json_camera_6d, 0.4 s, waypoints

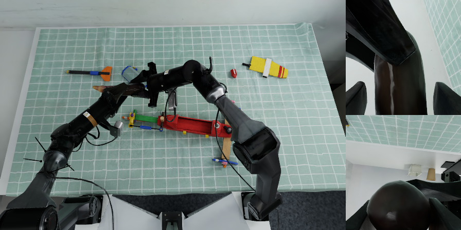R -125 -87 767, -85 14 51, 4 98 -22, 41. L -163 -77 760, 62 -64 44, -23 39 89, 54. Camera 928, 0 -36 -93
{"right": {"position": [-0.125, -0.087, 0.767], "rotation": [0.524, 0.168, 0.835, 0.036, 0.975, -0.219], "gripper": 0.041}, "left": {"position": [-0.163, -0.077, 0.760], "rotation": [0.748, 0.656, -0.097, -0.228, 0.392, 0.891], "gripper": 0.054}}

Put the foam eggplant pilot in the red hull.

{"right": {"position": [-0.125, -0.087, 0.767], "rotation": [0.524, 0.167, 0.835, 0.036, 0.975, -0.217], "gripper": 0.038}, "left": {"position": [-0.158, -0.082, 0.763], "rotation": [0.749, 0.655, -0.097, -0.227, 0.391, 0.892], "gripper": 0.054}}
